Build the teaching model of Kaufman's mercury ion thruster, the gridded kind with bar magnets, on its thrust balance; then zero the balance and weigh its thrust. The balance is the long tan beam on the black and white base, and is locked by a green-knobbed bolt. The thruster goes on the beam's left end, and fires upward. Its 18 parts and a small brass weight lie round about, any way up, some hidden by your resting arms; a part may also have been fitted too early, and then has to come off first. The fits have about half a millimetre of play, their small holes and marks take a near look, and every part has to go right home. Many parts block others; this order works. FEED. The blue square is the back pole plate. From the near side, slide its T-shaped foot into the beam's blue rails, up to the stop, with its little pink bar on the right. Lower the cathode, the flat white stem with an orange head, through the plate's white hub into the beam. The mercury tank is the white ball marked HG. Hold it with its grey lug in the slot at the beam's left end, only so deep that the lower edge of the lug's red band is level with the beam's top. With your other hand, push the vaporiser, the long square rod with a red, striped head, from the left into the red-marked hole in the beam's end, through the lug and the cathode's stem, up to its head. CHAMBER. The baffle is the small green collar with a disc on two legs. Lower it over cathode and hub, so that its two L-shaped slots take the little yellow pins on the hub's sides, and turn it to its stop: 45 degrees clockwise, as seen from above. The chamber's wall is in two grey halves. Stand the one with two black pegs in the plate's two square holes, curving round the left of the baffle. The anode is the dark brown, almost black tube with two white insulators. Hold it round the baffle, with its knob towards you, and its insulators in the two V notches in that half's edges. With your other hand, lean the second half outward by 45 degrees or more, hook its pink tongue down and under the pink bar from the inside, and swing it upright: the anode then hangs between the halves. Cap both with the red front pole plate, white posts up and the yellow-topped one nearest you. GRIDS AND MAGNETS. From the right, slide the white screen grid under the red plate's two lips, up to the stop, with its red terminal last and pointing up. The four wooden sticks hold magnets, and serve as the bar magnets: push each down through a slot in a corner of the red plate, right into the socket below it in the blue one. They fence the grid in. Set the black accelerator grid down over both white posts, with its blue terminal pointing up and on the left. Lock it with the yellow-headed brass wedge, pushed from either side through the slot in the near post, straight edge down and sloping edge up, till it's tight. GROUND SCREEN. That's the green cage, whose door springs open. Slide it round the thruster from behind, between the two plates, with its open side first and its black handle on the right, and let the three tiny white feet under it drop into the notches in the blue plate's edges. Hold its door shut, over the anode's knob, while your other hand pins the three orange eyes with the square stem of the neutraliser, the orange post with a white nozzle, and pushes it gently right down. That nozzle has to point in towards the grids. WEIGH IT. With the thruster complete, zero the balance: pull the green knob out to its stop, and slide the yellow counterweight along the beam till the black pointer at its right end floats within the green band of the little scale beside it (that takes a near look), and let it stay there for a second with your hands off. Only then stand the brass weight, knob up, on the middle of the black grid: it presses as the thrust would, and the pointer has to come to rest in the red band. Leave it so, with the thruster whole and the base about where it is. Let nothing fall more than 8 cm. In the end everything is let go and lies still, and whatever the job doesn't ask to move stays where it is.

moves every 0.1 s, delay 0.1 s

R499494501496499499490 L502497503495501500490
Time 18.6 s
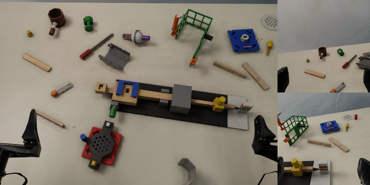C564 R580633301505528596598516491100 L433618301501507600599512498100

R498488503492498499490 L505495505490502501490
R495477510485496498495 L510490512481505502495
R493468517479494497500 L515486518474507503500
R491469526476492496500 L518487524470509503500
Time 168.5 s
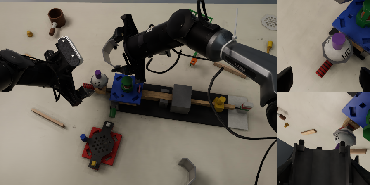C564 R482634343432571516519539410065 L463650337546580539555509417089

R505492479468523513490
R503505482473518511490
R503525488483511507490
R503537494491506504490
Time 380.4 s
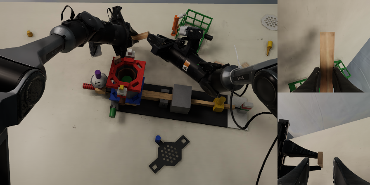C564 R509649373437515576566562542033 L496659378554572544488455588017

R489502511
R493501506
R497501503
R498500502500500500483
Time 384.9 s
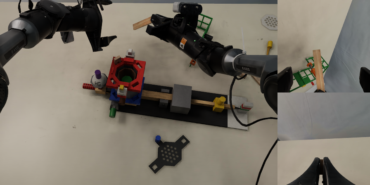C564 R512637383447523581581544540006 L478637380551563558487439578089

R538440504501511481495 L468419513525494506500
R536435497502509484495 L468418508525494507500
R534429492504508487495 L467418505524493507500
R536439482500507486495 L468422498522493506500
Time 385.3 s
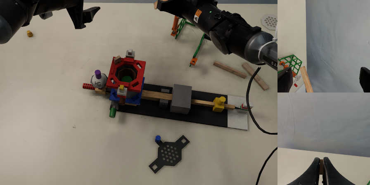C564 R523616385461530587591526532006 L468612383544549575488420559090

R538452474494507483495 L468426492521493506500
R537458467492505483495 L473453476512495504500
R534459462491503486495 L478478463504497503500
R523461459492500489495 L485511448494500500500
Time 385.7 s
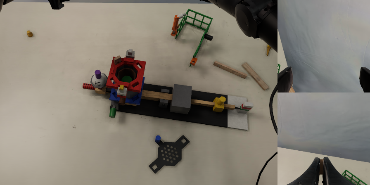C564 R534599377473539588596510525006 L459590378537536586489410542090

R515465457493498491495 L492532440488503498500
R494482462494495493495 L497543434485504495500
R475496467493493495495 L500544433485504494500
R457509472493491497495 L502543433486504493500
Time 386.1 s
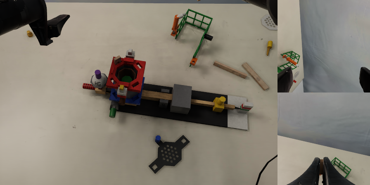C564 R537589365475547584596502528006 L456599356541545579488416554090

R449516474493491498495 L503543433486504493500
R447518474494491498495 L505544434487503493500
R446521473494492498495 L506545434487503493500
R447523471495492497495 L508544437487503493500
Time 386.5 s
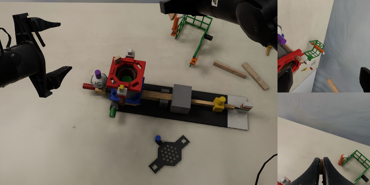C564 R520593355466554577592502539006 L457614332547554570484427567090

R448523469495492497495 L509543439488503492500
R451523466495492497495 L508534452490502493500
R453524463495492496495 L507526464492501494500
R456523461496492496495 L504513481496501496500
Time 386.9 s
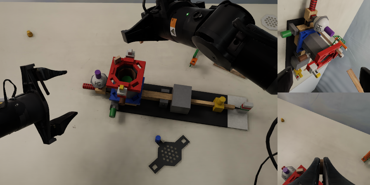C564 R502599343459558570587502549006 L460628313554558561481438576090

R458524460497492495495 L502505493498500498500
R468525467498494496495
R477527474498496496495
R488525485499498497495
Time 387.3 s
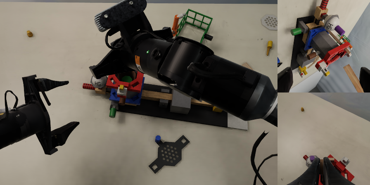C564 R488606329454561564582501558006 L461630309555558560480440577090

R495521494
R498513499
R499507501
R500504501
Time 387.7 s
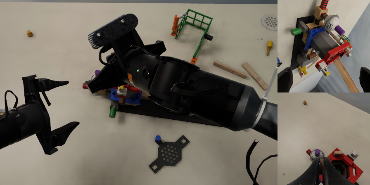C564 R486611327455563563581500558006 L461630309555558560480440577090

R500503501
R500503501
R501503501
R501503501
R500503501
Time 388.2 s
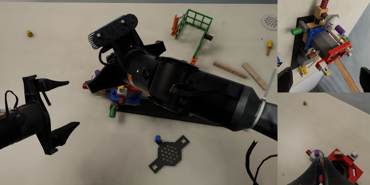C564 R486611327455562564581499558006 L461630309555558559480440577090

hold
hold
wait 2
R501503499500500500508
R501505499
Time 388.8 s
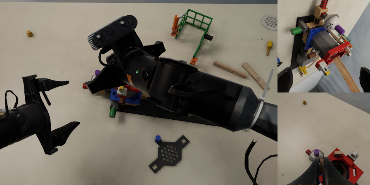C564 R486612327455563564581499558006 L461630309555558560480440577090

R501505499
R501503499
R500501500
R500501500
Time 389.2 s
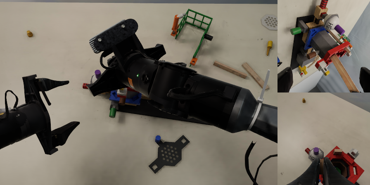C564 R486614327455563564581499558007 L461630309555558560480440577090

hold
R500501500
hold
hold
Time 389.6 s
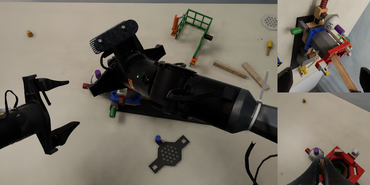C564 R486614327455563564581499558007 L461630309555558560480440577090

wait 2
R501500499
R502500497
R502500497
R503500497
R503500497
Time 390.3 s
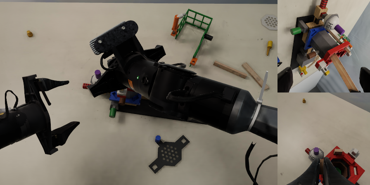C564 R486615327455562564581499558007 L461630309555558560480440577090

R503500497
R503501498499501499500
R503502499
R502502502496501498500
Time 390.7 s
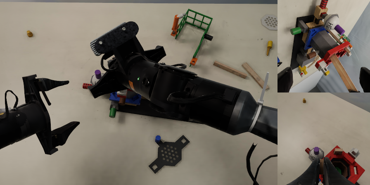C564 R486615326455562564581499559007 L461630309555558560480440577090

R500501504495501497500
R497501506493500496500
R496501508493501496500
R496502508493501495500
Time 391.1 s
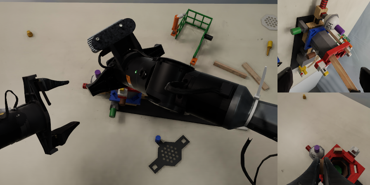C564 R486615327457566561581499559007 L461630309555558560480440577090

R496502507493501495500
R498502505495500497500
R499501503497500499500
R500500502
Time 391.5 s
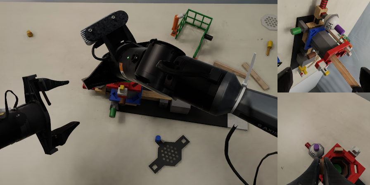C564 R485616328460572557581499559007 L461630309555558560480440577090

hold
hold
hold
hold
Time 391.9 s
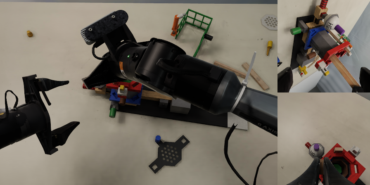C564 R485616328460572557581499559007 L461630309555558560480440577090

hold
hold
hold
hold
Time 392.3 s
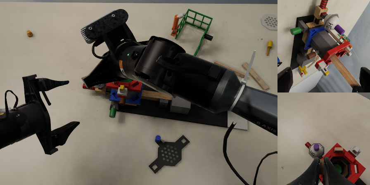C564 R485616329460572556581499558007 L461630309555558560480440577090

R499501501499500499490
R499503501
R498507501499500498495
R498511502498500498495
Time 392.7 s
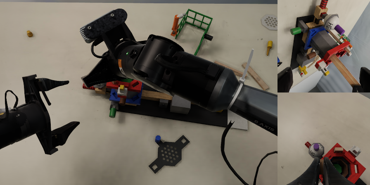C564 R484616329461573556581499558007 L461630309555558560480440577090

R498517502
R499521502
R499524501
R499527501
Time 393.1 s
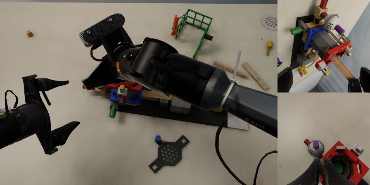C564 R484621329462575554581499558007 L461630309555558560480440577090

R499528501
R499528501
R499522501
R500518501
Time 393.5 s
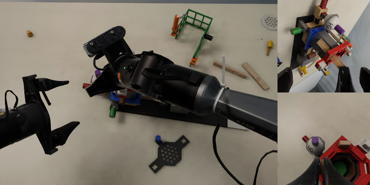C564 R484630329462575554581499558007 L461630309555558560480440577090

R500510501
R500505500
R500502501
hold
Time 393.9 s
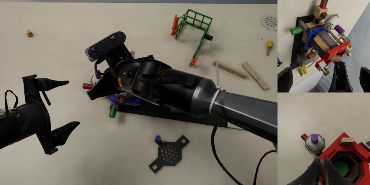C564 R484633329463575554581499558007 L461630309555558560480440577090

hold
hold
hold
hold
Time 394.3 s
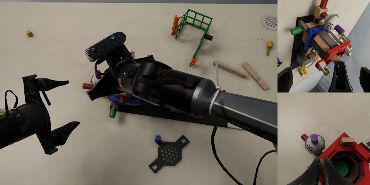C564 R484633330462575554581499558007 L461630309555558560480440577090

hold
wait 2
R500502500
R500503500
R500504500
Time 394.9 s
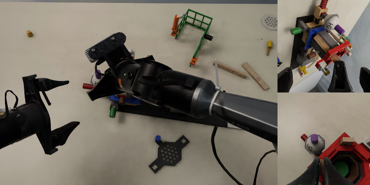C564 R484633330462575555581499558007 L461630309555558560480440577090

R500505500
R500506500
R500506500
R500506500
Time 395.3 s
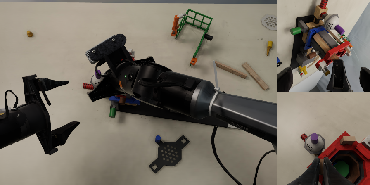C564 R484634330462575555581499558007 L461630309555558560480440577090

R500505500
R499505499499499500495
R499504498
R499503499
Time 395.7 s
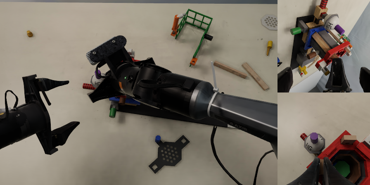C564 R484635330462574555581499559007 L461630309555558560480440577090

R499503499
R499503499
R499503499
R499503499
R499503499
R499502499
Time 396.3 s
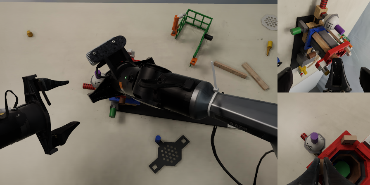C564 R484635330461574554581499559007 L461630309555558560480440577090

R499502499
R499502499
R500502499
hold
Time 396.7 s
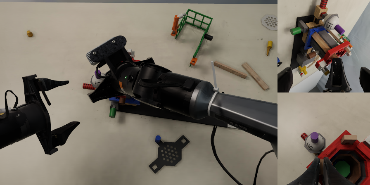C564 R484635330461575554581499559007 L461630309555558560480440577090

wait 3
R500501500
R501501501499500499495
hold
hold
R500499501499501499495
R500497501
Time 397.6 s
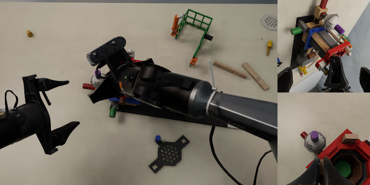C564 R484637330462575553580499559007 L461630309555558560480440577090

R501498501
hold
R501499500
R500500499
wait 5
R501502500
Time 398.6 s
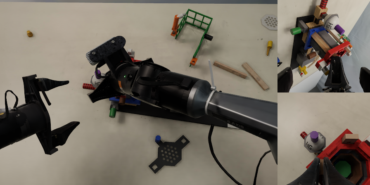C564 R484637330462576553581499559007 L461630309555558560480440577090

R501502500500500499514
R501502500500499499511
R501501500500499499507
hold
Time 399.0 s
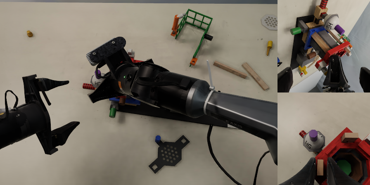C564 R484638330463577553581499558017 L461630309555558560480440577090

R499498499
R499497499
R501493496
R503489494
R509480490
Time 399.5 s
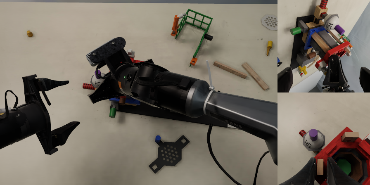C564 R484638329463577553581499558017 L461630309555558560480440577090

R513472486
R520469499500503500523
R525469513500505499523
R532471536499507499511
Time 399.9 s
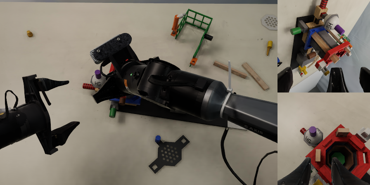C564 R488631327464577553582498558034 L461630309555558560480440577090

R539470553498509499500
R545475561498509499500
R548486562497508499500
R552501559497507499500
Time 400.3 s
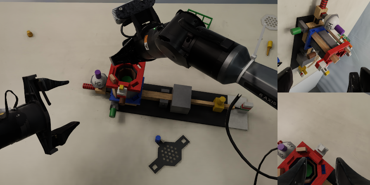C564 R501622345471579554587499549040 L461630309555558560480440577090

R555509558498507499500
R558513555499508500500
R560513553500508500500
R563512550501508501500
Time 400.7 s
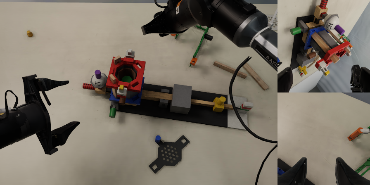C564 R519626364477581553592499540040 L461630309555558560480440577090

R564510548502508502500
R567509545503509502500
R570508543504509501500
R573508538505509501500
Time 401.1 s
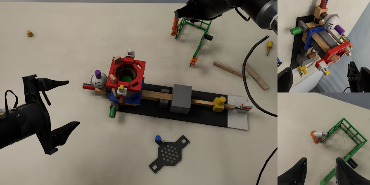C564 R541632379482582554595500531040 L461630309555558560480440577090

R575508535505509501500
R576508530505509501500
R578508527505509501500
R579509522506509500500
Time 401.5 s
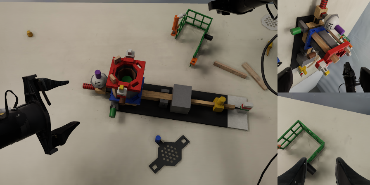C564 R566637389487581557598501520040 L461630309555558560480440577090

R580510518506509500500
R578516515506509500500
R577522512506508499500
R576527508506508499500
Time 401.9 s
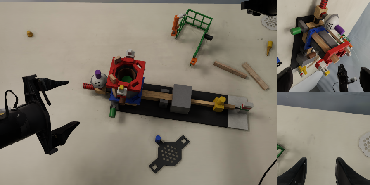C564 R592644394492580560599501510040 L461630309555558560480440577090

R576531504506509498500
R574531499506509498500
R572531495505510497500
R558526493504508497500
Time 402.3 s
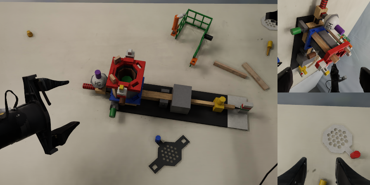C564 R616655395499577564600501501040 L461630309555558560480440577090

R545519493503507497500
R526509496502504498500
R513502499502502499500
R506499501
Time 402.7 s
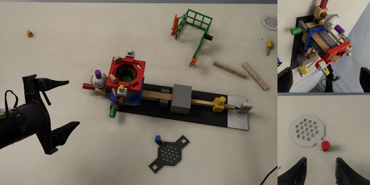C564 R629662393504576565600499495040 L461630309555558560480440577090

R504498501
R504498501
R504498501
R504499500
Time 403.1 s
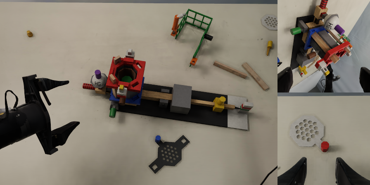C564 R629662394504575566600499496040 L461630309555558560480440577090

R503499500
R502499499
hold
hold
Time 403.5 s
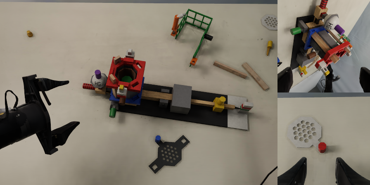C564 R630662394505575566600499495040 L461630309555558560480440577090

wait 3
R500503505
R501508508501500501500
R501516517502500502500
R500524523502499502500
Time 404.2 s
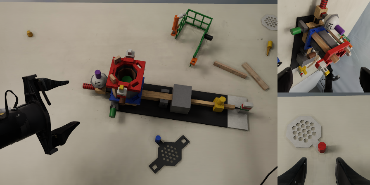C564 R630663395504575567600499494040 L461630309555558560480440577090

R500525524
R499523523
R498516517
R496510513
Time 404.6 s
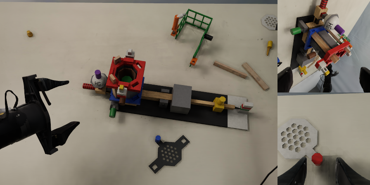C564 R632672401503574568600501494040 L461630309555558560480440577090

R496505507
R497502504
R497500502500499500484
R497500502500499500484
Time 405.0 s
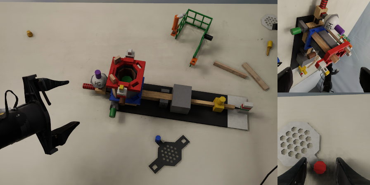C564 R631674403503573568600501494036 L461630309555558560480440577090

R497501502499499500492
R497501501
R497501501
R497501500
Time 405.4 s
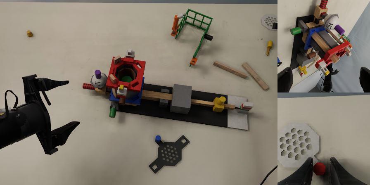C564 R631673404503573568600501494024 L461630309555558560480440577090

R497501500500499500477
R498501500500499500477
R499501500500499500488
R500500500500500500488
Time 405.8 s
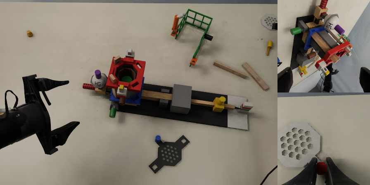C564 R630674404503573568600501495013 L461630309555558560480440577090

R499500500500500500488
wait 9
R501495499
R501489499
R501477499
